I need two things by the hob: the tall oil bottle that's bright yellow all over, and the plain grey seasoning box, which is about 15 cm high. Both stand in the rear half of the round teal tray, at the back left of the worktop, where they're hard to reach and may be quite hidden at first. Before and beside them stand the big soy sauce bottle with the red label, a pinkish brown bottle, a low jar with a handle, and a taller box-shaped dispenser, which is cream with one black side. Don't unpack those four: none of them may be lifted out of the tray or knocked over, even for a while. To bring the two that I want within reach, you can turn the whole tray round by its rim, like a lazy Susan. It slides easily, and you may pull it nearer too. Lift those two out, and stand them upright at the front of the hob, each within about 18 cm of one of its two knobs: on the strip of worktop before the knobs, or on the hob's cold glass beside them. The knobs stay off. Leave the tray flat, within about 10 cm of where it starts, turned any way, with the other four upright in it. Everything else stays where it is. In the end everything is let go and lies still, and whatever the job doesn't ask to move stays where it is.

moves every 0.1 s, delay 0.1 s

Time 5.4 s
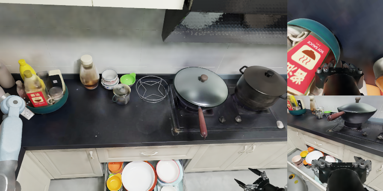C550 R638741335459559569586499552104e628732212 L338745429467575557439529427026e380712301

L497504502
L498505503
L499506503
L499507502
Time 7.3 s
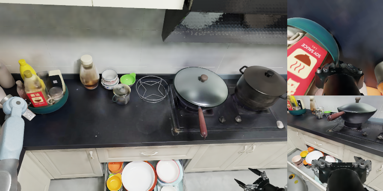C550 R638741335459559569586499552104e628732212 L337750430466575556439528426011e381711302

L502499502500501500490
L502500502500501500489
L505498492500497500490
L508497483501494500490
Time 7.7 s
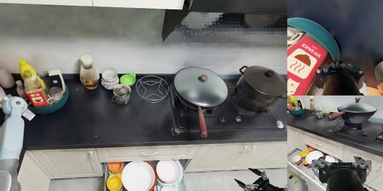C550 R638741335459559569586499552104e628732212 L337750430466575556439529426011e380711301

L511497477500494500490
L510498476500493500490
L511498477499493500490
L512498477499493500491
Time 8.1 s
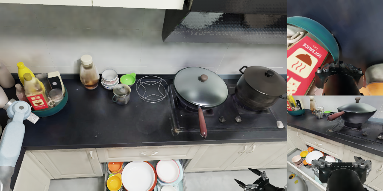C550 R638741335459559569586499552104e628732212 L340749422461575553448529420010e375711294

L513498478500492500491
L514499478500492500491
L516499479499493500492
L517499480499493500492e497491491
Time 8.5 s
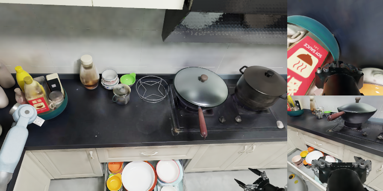C550 R638741335459559569586499552104e628732212 L344749413455575548458529414009e372711290

L517500482500493500492e499489493
L515500485499494501492
L512500487499495500492
L508500492
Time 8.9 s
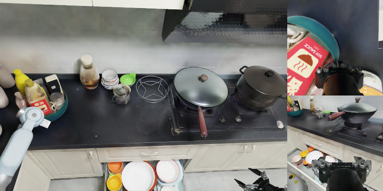C550 R638741335459559569586499552104e628732212 L349749407450575543467529410009e372709287

L507500494499498500492
L508500494e502488498
L508500493499498500492e503485497
L507500494499498500492
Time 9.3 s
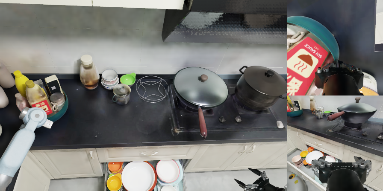C550 R638741335459559569586499552104e628732212 L351749405449575541470529409009e372707287

L507500495499498500492
L507500495499498500492
L507500495500498500492e503488499
L506500496e504485498
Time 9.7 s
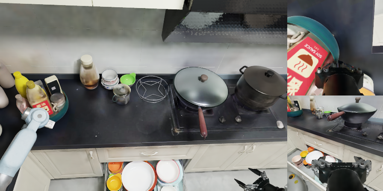C550 R638741335459559569586499552104e628732212 L353749403447575540473530408009e372704287

L504500497
L503500498
L503501499
L503501499
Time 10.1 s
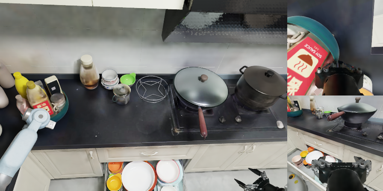C550 R638741335459559569586499552104e628732212 L354749403447575540474530408009e373701286

L503500499
L503500499
L503501499
L503501499
L503500499
L503500499
L503501499
L503501499
L503500499
L513500492499496500492
L524501486499491500492
L532501484498490500492
L533501487499491500492e516476510
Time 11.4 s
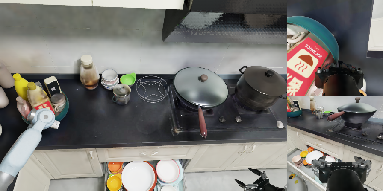C550 R638741335459559569586499552104e628732212 L358749399444575535482530406009e375699287

L535501489499491500492e521469511
L535500490499491501492
L535501492498491501492
L536501495498491500492
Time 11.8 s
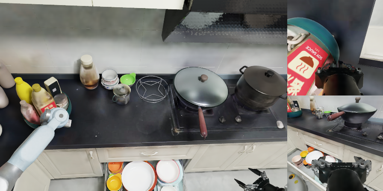C550 R638741335459559569586499552104e628732212 L370748395439575526497530405009e382690291

L500500500500500500492
L500500500500500500492
L496502500
L497502501
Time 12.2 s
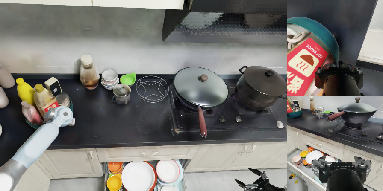C550 R638741335459559569586499552104e628732212 L373748394439575524501531405008e385686293

L498502501
L498502501
L498502501
L498502501
L503502500500499500493
L507502498500497500493
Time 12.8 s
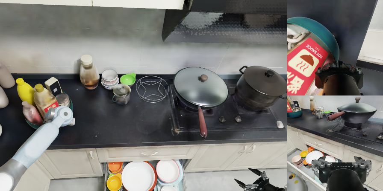C550 R638741335459559569586499552104e628732212 L373748394439576523501530405008e386685293

L511502498500497500493e515485505
L515503497499497500493e517483505
L515503496499497500493
L515503496499497500493
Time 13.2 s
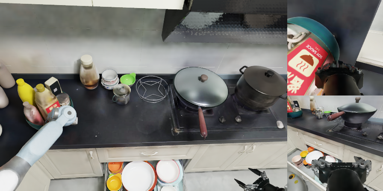C550 R638741335459559569586499552104e628732212 L375748394437575521505532405008e391681295

L516503496499497499492e517486505
L517504496498498499492e520483505
L516504496498498499492
L516504496498497499492
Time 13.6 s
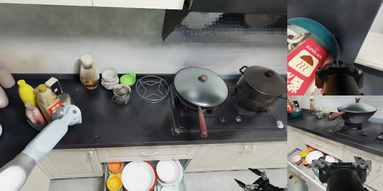C550 R638741335459559569586499552104e628732212 L380748393436575519509532406009e397676296

L517504496499497499492e527481505
L518505496499497499492e547466503
L514504495498498501492
L511504495497498501492
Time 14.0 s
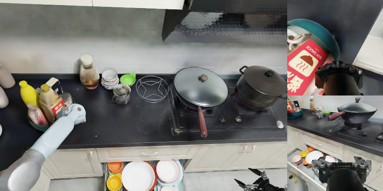C550 R638741335459559569586499552104e628732212 L385748393436575517514532406009e408668297

L510505496
L509505496e520491502
L509505496498499499492e520491502
L511505496
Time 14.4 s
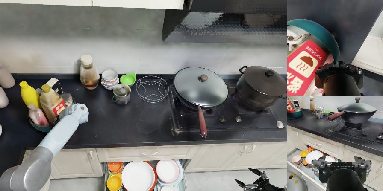C550 R638741335459559569586499552104e628732212 L387748392435574515515532407009e416664298

L512506497498499499492
L512506497499498498492
L511506497e515496503
L508506497e510497502
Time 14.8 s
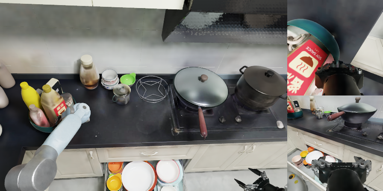C550 R638741335459559569586499552104e628732212 L388748392434574514518532407009e421662299

L507506497
L507506497
L507506497
L507506497
L507506497
L507506497
L507506497
L507506497
L507506497
L507506497
L507506497
L502504499498501499517
L498502501498501499517
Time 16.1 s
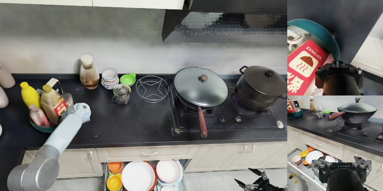C550 R638741335459559569586499552104e628732212 L389748392435574513518532407010e423661299

L503491498498500499514
L508479494e517488492
L509468493505498496500e510481478
L505464492510497493500
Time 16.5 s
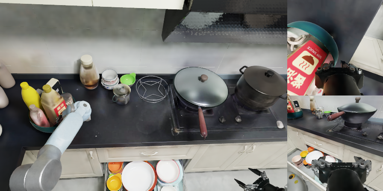C550 R638741335459559569586499552104e628732212 L391744391437576513518531407024e424659297

L498468491514495490500
L499475492514495488500
L498478492514495488500e489486463
L497477492515495488500e498485462
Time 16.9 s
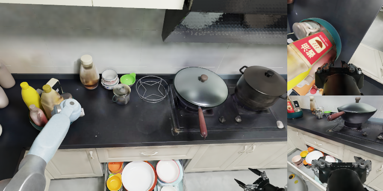C550 R638741335459559569586499552104e628732212 L392732388448582524530544415024e418654283

L493476491514495490500
L493478492514494489500
L494481494514494488500e490495466
L492481495514495488500
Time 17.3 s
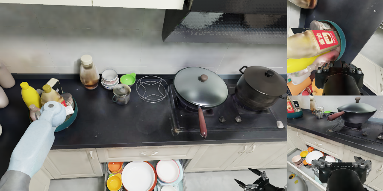C550 R638741335459559569586499552104e628732212 L390723386460583538544554428024e415650269

L491483497515495488500
L492484499515495488500e486502471
L492484500514495489500e488503473
L491485501514495488500
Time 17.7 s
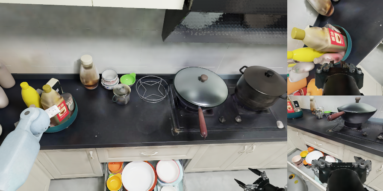C550 R638741335459559569586499552104e628732212 L388716386471580553558559444024e408650257

L491487502514495488500
L491487503514495488500e486507478
L492487504514495488500e493505480
L488487504514495489500
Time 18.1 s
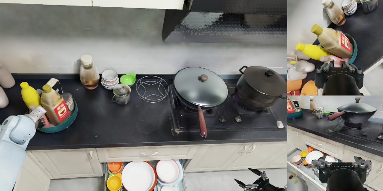C550 R638741335459559569586499552104e628732212 L384710388480571567572557461024e400654248

L489489505514495488500
L490490507514495487500e490508485
L491489508514496488500e496504488
L487490507514495489500
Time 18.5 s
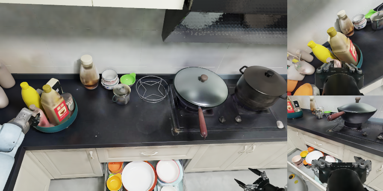C550 R638741335459559569586499552104e628732212 L380704391486559580584550478024e394658242

L488491508514495488500
L490492508514496488500e487512492
L490490509514496488500e488512493
L488491508514495488500
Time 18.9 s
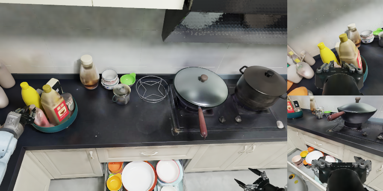C550 R638741335459559569586499552104e628732212 L376700395489543589592538493024e389663238

L489492509514495488500
L491492509514496488500
L491491510514496488500
L490490510515496488500
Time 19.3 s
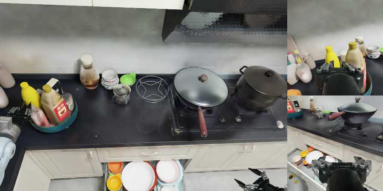C550 R638741335459559569586499552104e628732212 L371695399488526596598521507024e382671237

L491490510515496488500
L491493510514496487500
L496497506508498493500
L500502502
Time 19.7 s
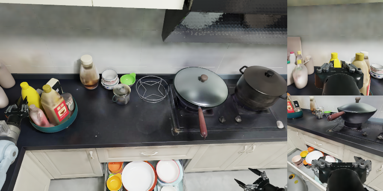C550 R638741335459559569586499552104e628732212 L366691402485509598599502515024e375679238

L502501501
hold
hold
L495502510500500500540
L490502520500500500540
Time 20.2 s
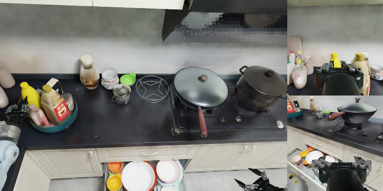C550 R638741335459559569586499552104e628732212 L366691403485508598599502515029e374680240

L486503525499500500535
L487501526500500500516
L491501516500500500506
L494502515
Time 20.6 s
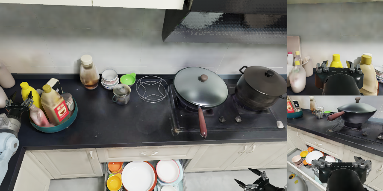C550 R638741335459559569586499552104e628732212 L362692412485508598599501515069e375678248

L495501516
L495501517
L496501510
L498500509e498503508
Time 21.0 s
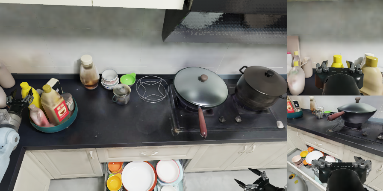C550 R638741335459559569586499552104e628732212 L361693417485509598599501515070e376678254

L498500509e498503509
L497502509
L497502507
L500501507
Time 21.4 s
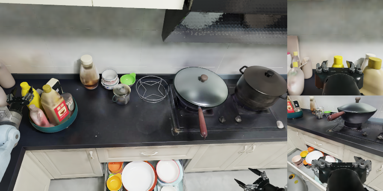C550 R638741335459559569586499552104e628732212 L360693420485509598599501515070e376678257

L499500506
L499501506
L499500506
L500500504
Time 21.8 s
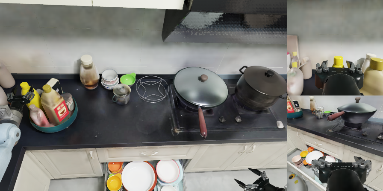C550 R638741335459559569586499552104e628732212 L360693423484509598599501515070e376678259

hold
hold
hold
L500499500500500500460
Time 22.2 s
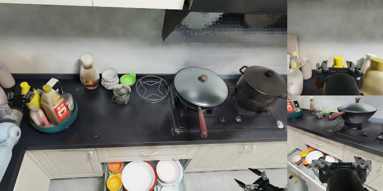C550 R638741335459559569586499552104e628732212 L360693423485509598599502515070e376678260

L500499500500500500460
L500500500500500500460
L500500500500500500460
L500500500500500500469
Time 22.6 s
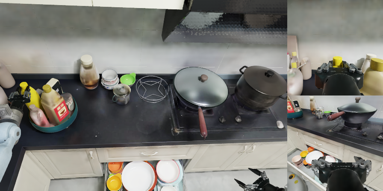C550 R638741335459559569586499552104e628732212 L360693423485509598599501515031e377678260

L500500500500500500470
L500500500500500500470
R492495504501499501500 L500485500
R483489508502499502500 L500470500
R478486510503498502500e500489498 L500457500
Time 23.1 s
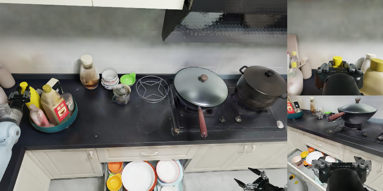C550 R636740336458558570586500552104e628732212 L360693424485511598599501515031e377677260

R478486510503498502500e499484497 L500445500504500501490
R480490509501499501500 L500443499504500501490
R479489509501498501500 L500447499e505494500
R478487509502498502500e500488500 L500447498e504495501
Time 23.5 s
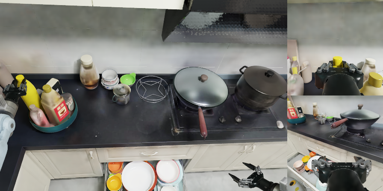C550 R628735340455554571585501553104e628728211 L360679424485512598599502515031e380673261

R479486510503498502500e499484498 L500446499503500500490
R481490509502498501500 L500449499
R479489509502498501500 L500449499503500501490
R478488509502498502500e500489501 L499450499503500501490
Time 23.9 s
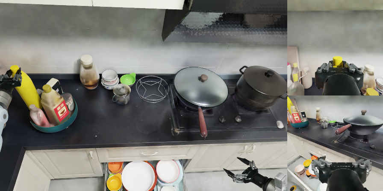C550 R620729344452550572583501555104e629725212 L360663424485511598599502515031e383670262

R478486509503498502500e499486500 L498451499
R480490509502499501500 L500450496
R478488509502498501500 L501449494
R477487509502498502500 L502450494503501500490e510493507
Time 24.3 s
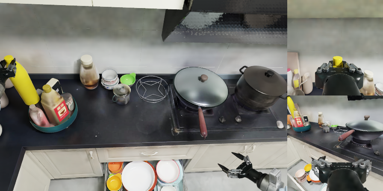C550 R612724348449546572582501557104e629722213 L360649424485511598599502515031e388666265

R478486510503498502500e503496506 L508458485503504500490e503496496
R478486510503498502500e502494506 L512466475503506500490
R479489509502498502500 L513470470502507500490
R479489509502498502500 L516477468502508500490
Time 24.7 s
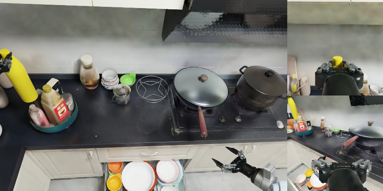C550 R604719352446542573581502559104e630722216 L364638418492511599600502508031e389665262

R478488509502498502500 L517485466503509500490
R478487509502498502500 L518491465502509500490
R478487509503498501500 L524492468502510500490e498500470
R478486509503498501500 L530490471502510500490e501498472
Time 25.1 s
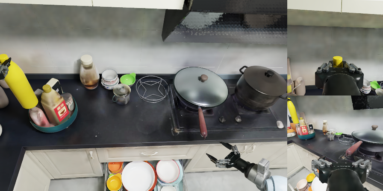C550 R596714356443538573580502561104e632723220 L370636406504511599600501496031e385666252

R478486509503498502500 L529490473502509500490
R478486509503498502500 L532491479502508500490
R478487509502498502500 L535493485502508500490
R478487508502498502500 L538494488502508501490e506495487
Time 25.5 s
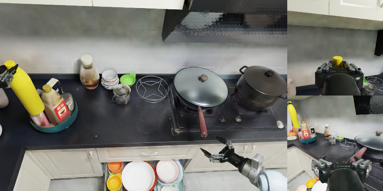C550 R588708361441534573578502562104e634724226 L382636398516511598599501484031e385666245

R479488509502498502500 L540492492502507500490e510491490
R478488509502498502500 L539491496502506501490
R479488509502498502500 L538493498502506500490
R479488509502498501500 L538492500502505500490
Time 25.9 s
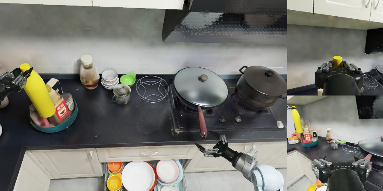C550 R580703365438529573577503564104e636723231 L396636396525511596597501474031e387664242

R478488509502499502500 L540492503502504500490
R478488509503499502500 L540492504502504500490e513488502
R478489508503498502500 L539494505502505500490e513488503
R478487508503497502500 L537495506502504501490
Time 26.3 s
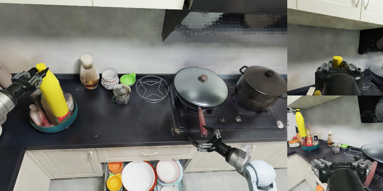C550 R572698369436525573576503565104e638723238 L411636398531510594595500469031e390661243

R479486508503498502500 L536496507502504500490
R479486509502498502500 L539494506502504500490
R478486509502498502500 L538493506502504500490
R479488510502498502500 L538493506502505501490
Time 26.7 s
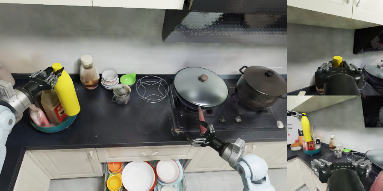C550 R563693373434520572574502568104e639724246 L426637401536510593593501464031e394658246

R480488509502499502500 L537494506502505500490
R480486508503499502500 L538494506501504500490
R479486507503498501500 L538493506501504500490
R478486508502498502500 L538492506502504500490
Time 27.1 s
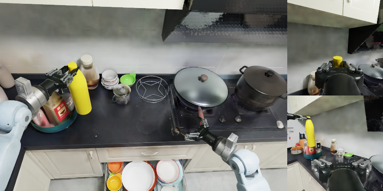C550 R555688377432516572573502569104e639726256 L440638404541511590591501458031e398655250

R479486509502498502500 L536492506503504499490
R480486509502498501500 L536493506502504499490
R481485509502498501500 L538494506501504500490
R480485509502498502500 L537492507502504500490e504499516
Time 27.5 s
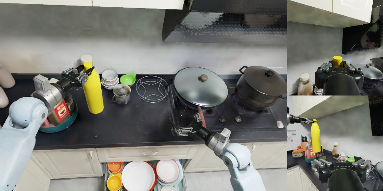C550 R547683381430511570571501571104e638727266 L455639406547511588588501453031e402653255

R481485510e496489518 L535490506503504499490e501502517
R480486510502499502500e496485515 L535491506503504499490
R481483511503499502500 L535491506502504499490
R479487509502498502500 L536490506502504499490
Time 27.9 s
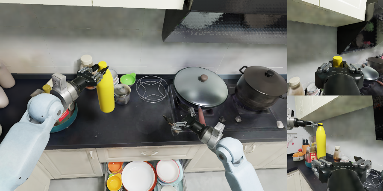C550 R539677385428507569569501572104e637725274 L469639409551511585586501448031e405653262

R481487511502499502500 L535490506502504499490e505502520
R480490512502499502500 L536490507502504499490e503503521
R480490512e494487516 L536491506502504499490
R480492514501499501500e493485515 L535491505502504499490
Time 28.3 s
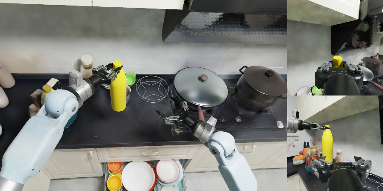C550 R531673389426503568568501574104e634722283 L484640412556511582583501444031e409652269

R480492515502500501500 L536490504502504499490
R481495515 L535489504502503499490e507503519
R481497516 L535489496503504499490e502505516
R481498517 L534489490502504498490
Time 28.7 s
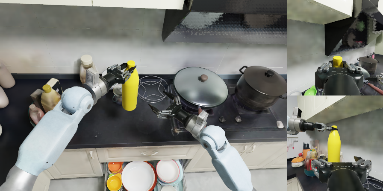C550 R522670395426501567567500574104e631718290 L499640414560511579580501440031e414652276

R482499516 L532490488502503499490
R489500511e495489506 L522491491502502499490
R492501510e497488502 L514490489502502499490e495503503
R493499509 L510489488e492505502
